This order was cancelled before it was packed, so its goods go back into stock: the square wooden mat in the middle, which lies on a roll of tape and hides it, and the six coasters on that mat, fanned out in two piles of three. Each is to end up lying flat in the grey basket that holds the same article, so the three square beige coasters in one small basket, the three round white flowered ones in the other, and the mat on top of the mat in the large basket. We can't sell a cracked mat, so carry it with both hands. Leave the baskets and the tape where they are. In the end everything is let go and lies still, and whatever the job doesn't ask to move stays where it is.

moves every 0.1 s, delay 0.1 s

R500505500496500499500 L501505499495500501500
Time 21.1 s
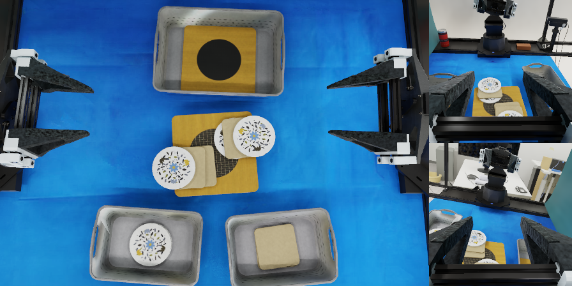C577 R545619291400495494495482598056 L462613288600499498498498400055

R499510501491500498500 L501511498490500501500
R499523502480499496500 L503525495477501503500
R498535502471499494500 L504535491466501505500
R497547504463501492500 L505547488458500509500
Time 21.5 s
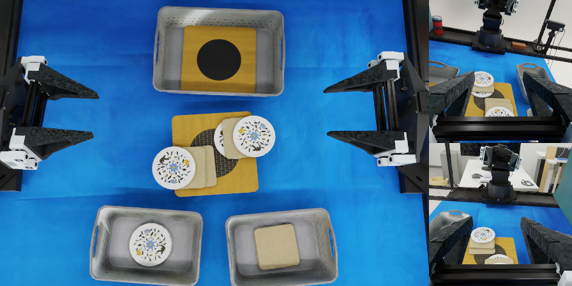C577 R545625291400497495495505600056 L463620289600503499500472404055

R497553503458501490500 L506553486454499510500
R497556504455503489471 L506558487453496512472
R497557505455505488471 L506558487455494513472
R498557505455506487483 L505558487458492513483
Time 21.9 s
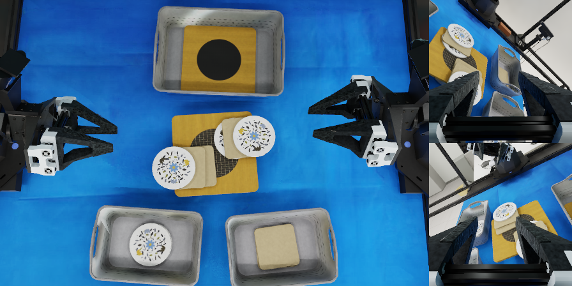C577 R544643292400508497503559581030 L467640289598518498512423438030

R498557504455508487500 L505557487460490513500
R499556504456510487500 L504554488465490511500
R499556503456511488500 L504549489469490509500
R500548503463511490500 L505534490478492505500
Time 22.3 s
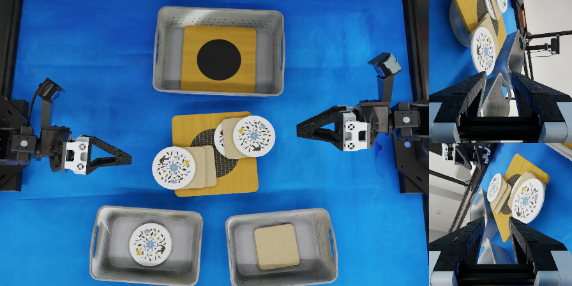C577 R542662294403523501522592531028 L469663288594534499533407484028

R500540503469510492500 L504524492485494503500
R500525502481506495500 L503511495492497500500
R499513501490503498500 L502502497497499499500
R498504499496501500500 L502497498
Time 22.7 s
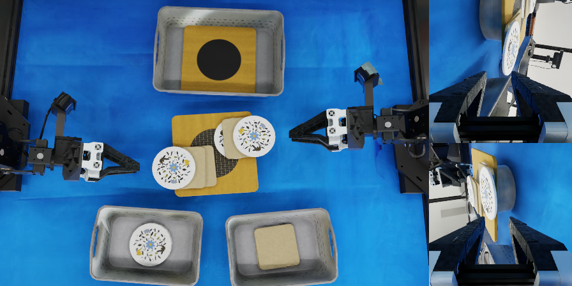C577 R543673295405532503532595500028 L470671287593537500537407498028

R498499499 L501496497
R498497499 L500497498
R499497498 L500496497
R499497498 L500497499
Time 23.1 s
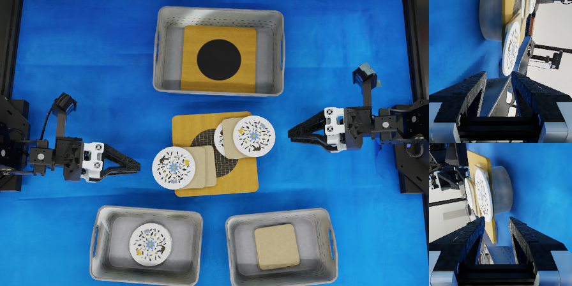C577 R543673295406533504533595498028 L470671287593537500537407498028

R499497499 L500497499
R499497498 L501497499
R499498498
R499498498
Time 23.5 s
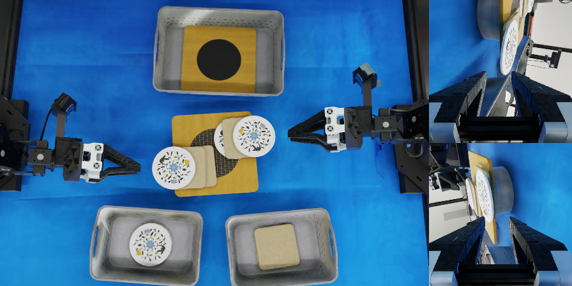C577 R542673295405532504532595498028 L470670287593536499536407498028

hold
hold
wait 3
R495500500
R490502501
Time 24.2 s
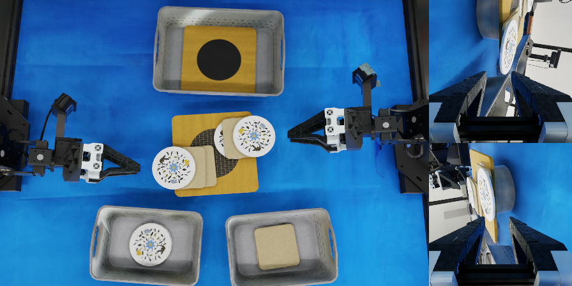C577 R542672295405531503531595499028 L470670287593536499536407498028

R480504501
R472506501
R475506501
R481506501
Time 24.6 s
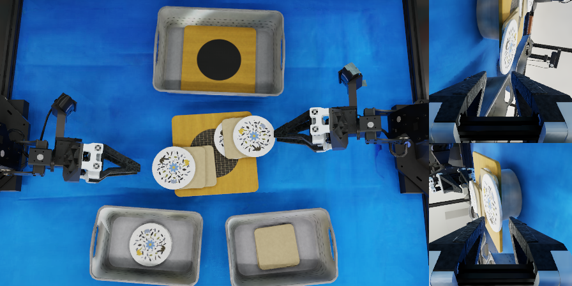C577 R533673295405531503531595499028 L470670287593536499536407498028

R490502501
R496498500
R500492500500500499472
R501486500500500500472
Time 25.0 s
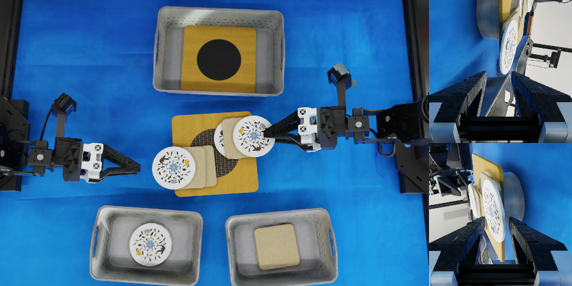C577 R531673296405532503532595499014 L470670287593536499536407498028

R501487501500500500486
R502492500
R501494500
R501495499
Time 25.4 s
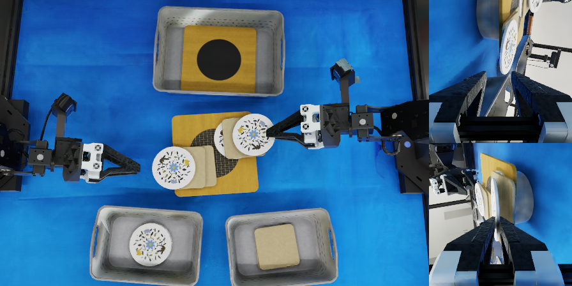C577 R531669296405531503531595499004 L470670287593536499536407498028

R493483491500497502497
R486471482500494504497
R472463465500490503497
R462462452499487500497
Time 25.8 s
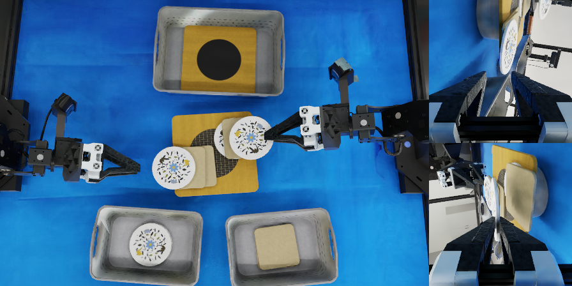C577 R527661290404529497529596502004 L470670287593536499536407498028

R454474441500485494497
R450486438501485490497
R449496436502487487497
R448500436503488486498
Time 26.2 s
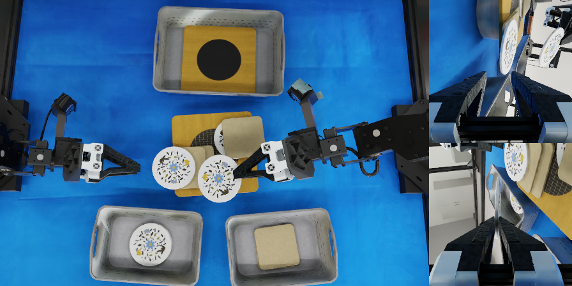C577 R510655270410539481538592509000 L470670287593536499536407498028

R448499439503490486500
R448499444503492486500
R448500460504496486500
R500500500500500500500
